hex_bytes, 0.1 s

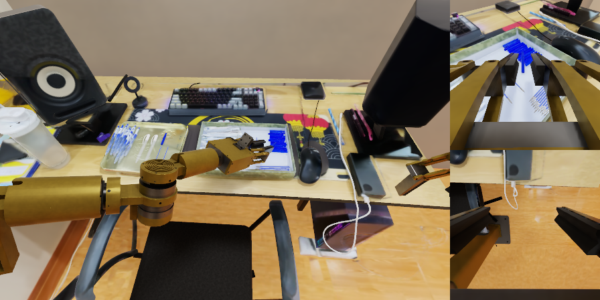R 412 417 206, -2 100 2, 100 3 -6, 91. L 111 500 412, 62 53 57, 68 -1 -73, 19. Camera 558, -2 78 63, 100 3 0

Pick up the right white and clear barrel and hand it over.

8008008008008008000117F67FA7CE8237EE7D2C72
